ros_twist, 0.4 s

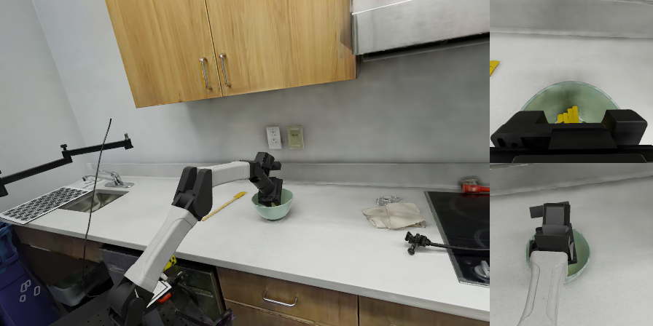R 599 180 40, 59 24 -77, 46 -88 9, 37. Camera 33 -554 558, 50 80 -32, 81 -57 -16

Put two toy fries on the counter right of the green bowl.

twist: {linear: {x: -0.002, y: 0.002, z: -0.015}, angular: {x: 0.02, y: 0.03, z: 0.02}}
gripper: {position: 0.037}
